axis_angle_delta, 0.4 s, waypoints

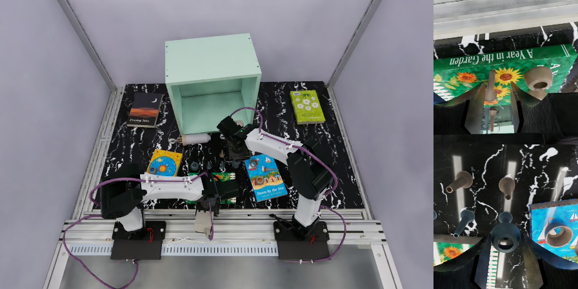R 287 -72 64, 35 4 -94, 12 -99 1, 37. L 127 36 44, 7 3 -100, 10 99 4, 31. Camera -170 -14 957, 51 3 -86, 1 -100 -2

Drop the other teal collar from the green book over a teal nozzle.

right position: 0.1 -0.1 0.0; rotation: -0.62 -0.64 -0.46 0.7; gripper: 2.4
left position: 0.1 -0.8 -0.9; rotation: -0.91 -0.41 -0.04 1.7; gripper: 3.1
